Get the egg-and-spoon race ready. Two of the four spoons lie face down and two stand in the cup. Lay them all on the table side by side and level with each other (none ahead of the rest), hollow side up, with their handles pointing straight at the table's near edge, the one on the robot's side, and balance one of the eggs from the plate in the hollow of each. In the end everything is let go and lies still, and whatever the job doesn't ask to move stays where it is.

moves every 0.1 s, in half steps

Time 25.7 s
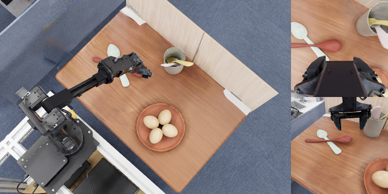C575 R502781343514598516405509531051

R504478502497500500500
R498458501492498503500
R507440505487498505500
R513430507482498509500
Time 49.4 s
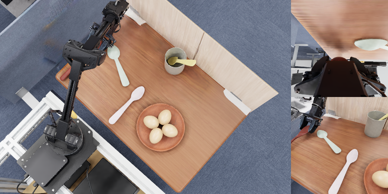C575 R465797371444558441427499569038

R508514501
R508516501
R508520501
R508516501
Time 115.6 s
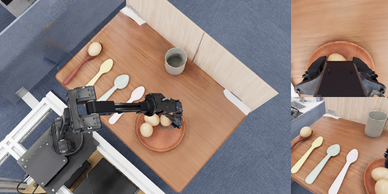C575 R525798310502600500433501574048

R493504498500498503488
R493504498500500503488
R494504499500500503488
R494504499498500501488
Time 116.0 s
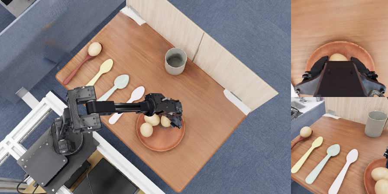C575 R525799310502600500432501573040

R494504499498500501494
R496502498500500503494
R497500500498500501494
R497502500500500500504
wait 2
R500484500
R501466502
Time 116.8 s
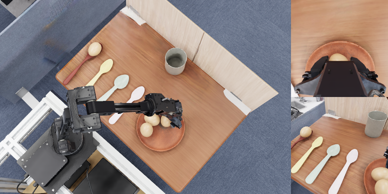C575 R525798310500600500432501573040

R497450512
R492436522499500496500
R476436534499502493500
R463444544499500493500
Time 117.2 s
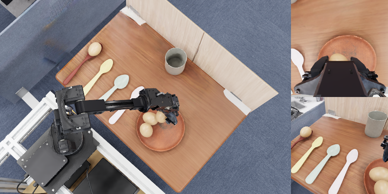C575 R522791312499600499436500577040

R469458535
R466468537501498494500
R456472544500504497500
R454474549
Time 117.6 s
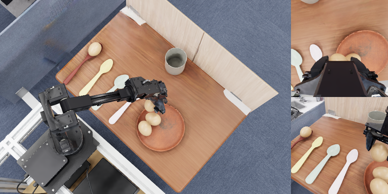C575 R512786321498600499438500578040

R457480552502498493500
R453488554502500493500
R455490553502500493500
R454496551502500493500
